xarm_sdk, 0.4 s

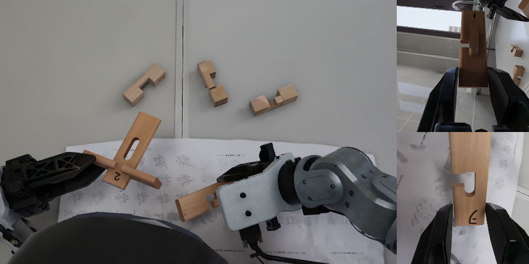R 252 -33 47, 1 65 -76, 84 41 35, 28. L 236 126 128, 42 -89 14, 1 -15 -99, 28. Camera 72 -23 737, 34 5 -94, 16 -99 0
right.set_servo_cartesian([251.6, -33.3, 46.8, 155.2, -32.9, 129.8])
right.set_gripper_position(287)
left.set_servo_cartesian([236.3, 125.5, 128.0, -81.8, -3.1, -155.1])
left.set_gripper_position(288)

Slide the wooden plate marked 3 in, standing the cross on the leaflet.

right.set_servo_cartesian([273.4, -27.9, 65.2, 141.7, -55.1, 120.4])
right.set_gripper_position(0)
left.set_servo_cartesian([238.9, 103.6, 136.3, -78.1, -5.5, -155.9])
left.set_gripper_position(0)
